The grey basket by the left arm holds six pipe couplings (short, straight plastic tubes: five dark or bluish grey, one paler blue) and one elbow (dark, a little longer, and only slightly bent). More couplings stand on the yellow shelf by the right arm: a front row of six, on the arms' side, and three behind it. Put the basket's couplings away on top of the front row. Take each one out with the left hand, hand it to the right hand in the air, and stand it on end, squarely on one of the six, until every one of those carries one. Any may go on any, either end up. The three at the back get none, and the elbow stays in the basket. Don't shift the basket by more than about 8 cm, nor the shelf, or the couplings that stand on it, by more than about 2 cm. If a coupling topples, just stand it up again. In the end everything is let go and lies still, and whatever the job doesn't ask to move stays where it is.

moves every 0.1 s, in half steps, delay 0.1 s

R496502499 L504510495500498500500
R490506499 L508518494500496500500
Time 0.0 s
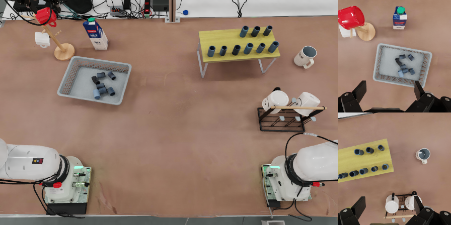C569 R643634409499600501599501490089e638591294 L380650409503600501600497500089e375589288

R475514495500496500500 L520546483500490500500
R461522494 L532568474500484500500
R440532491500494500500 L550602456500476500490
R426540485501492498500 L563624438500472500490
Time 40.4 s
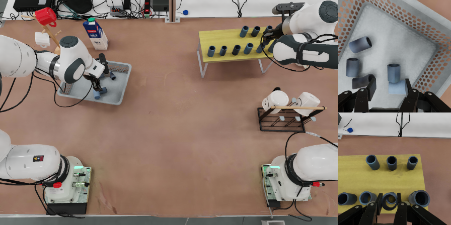C569 R615696416496587550600500508030e634589282 L402745381499600500534500406058e378594301

R497518516 L496508489
R499512517 L496508489
R500508516 L495506491
R500506516 L495502493
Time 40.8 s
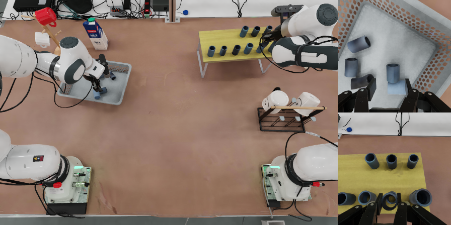C569 R615697416496587550600500508030e634589283 L402746380499600499534500406058e378594302

R500506516 L497500497
R498506514
R498506514
R500504513
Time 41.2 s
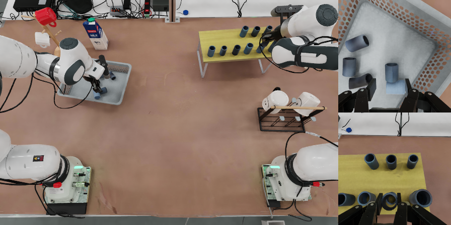C569 R615698417496586550600500507030e634589284 L401746379499600499534500406058e378594302

R498500512
R499496510
R499496507
hold
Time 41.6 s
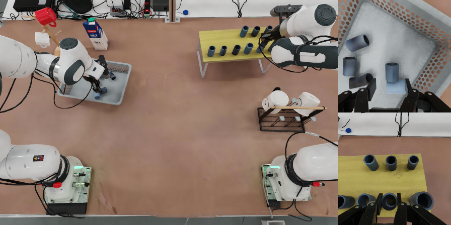C569 R614698419496586550600500507030e634589285 L401746379499600499534500406058e378594302

hold
hold
R501500496
R501500496
R501500496
R501500496
R501500496
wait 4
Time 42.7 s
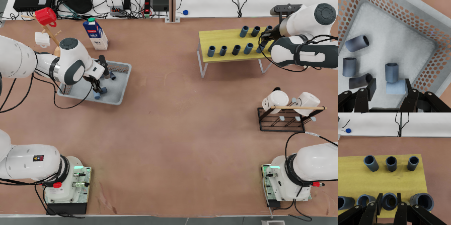C569 R614698419496586550600500507030e634589286 L401746379499600499534500406058e378594302

hold
R501498498501500498490 L500504503
L502512504
R501502498501500496490 L502530504
R501506498 L503548505
R501510498 L503566505
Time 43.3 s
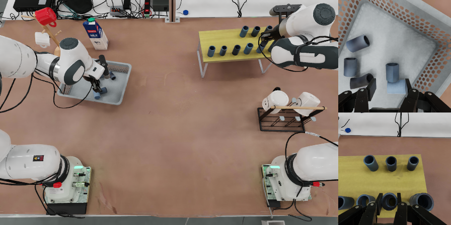C569 R614698419498586550600498507030e634589286 L401747380498600500532501405058e377595303

R498514499 L503578503
R498516499 L502578501
R498518499 L502570501
R497516500 L503554503
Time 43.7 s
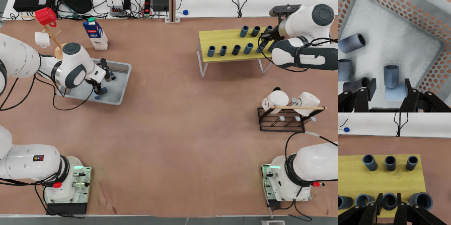C569 R615699418498586550600498507030e634589286 L401754379499600500533501405058e377597308

R496516502 L506542502
R496514502 L506530505
R496512502 L506522505
R495510503 L505518507
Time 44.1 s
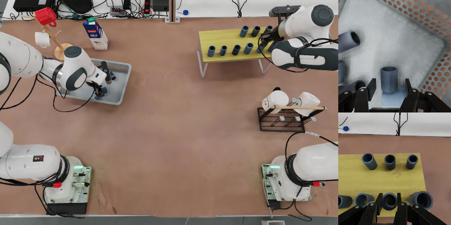C569 R615699418499587550600498507030e634589286 L401757379499600500533500405058e377599311

R496510505 L505518507
R496508505 L505518507
R497508503 L505518507
R497504503 L505518507
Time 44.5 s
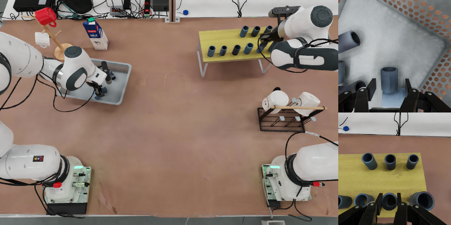C569 R615700418498586550600498507030e634589287 L401758379499600500533500406058e377599312

L505516504
L503512503
L499504502
hold
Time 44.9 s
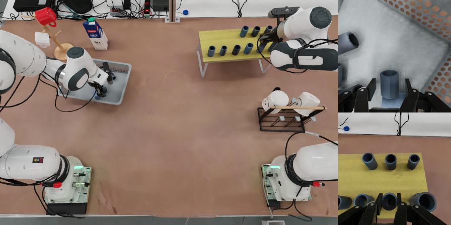C569 R614701419498586550600498507030e634589287 L402760379499600499534500406058e378601313

L497494500
L498494499
L497494497
L497494497
L497494497
L497494497
L497494497
L497494497
L497494497
L498496496
L498496496
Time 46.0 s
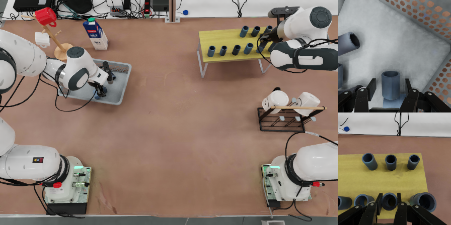C569 R614701419498586551600498507030e634589287 L402760380499600500534500406058e378601314

L498498493
L498500493
L498500493
L499500494
hold
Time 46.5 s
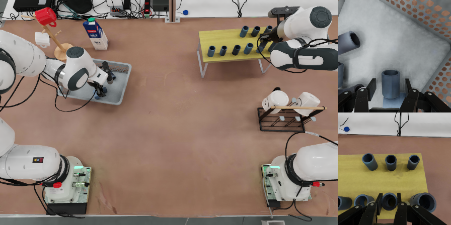C569 R614701419498586551600498507030e634589287 L401760380499600500534500406058e378601313

hold
hold
hold
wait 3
R501502496500500500516 L500500500498500499460
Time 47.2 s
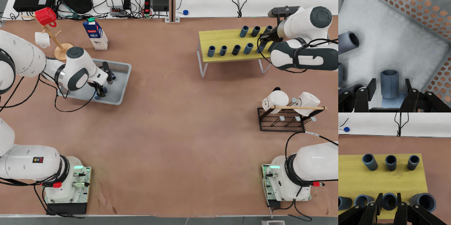C569 R614700419498586551600498507030e634589287 L402760379499600500534500406058e378600313

R500502497500500500516 L500500500498500499460
R500502497500500500516 L500500500500500500460
R500502497500500500509 L500500500500500500461
L500502500500500500467
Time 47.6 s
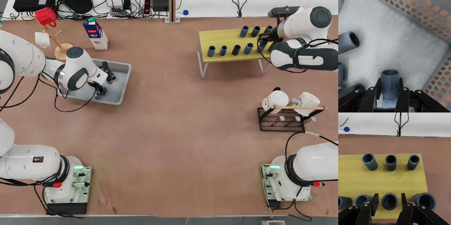C569 R614700419498586551600498507046e634589287 L401760379499600500534500406033e377600313

L500502500500500500467
L500502500500500500467
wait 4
R500490500 L500490500
R500484500 L500480500
R500462500 L500450500
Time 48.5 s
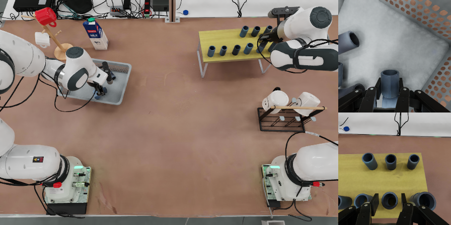C569 R614700419498586551600498507046e634589286 L401759379499600500533500406033e377600312

R500446500 L501422498
R493434499 L511388499500500497490
R486426501497498503500 L518362500499500494490
R460440498494496510500 L543358502502504486490
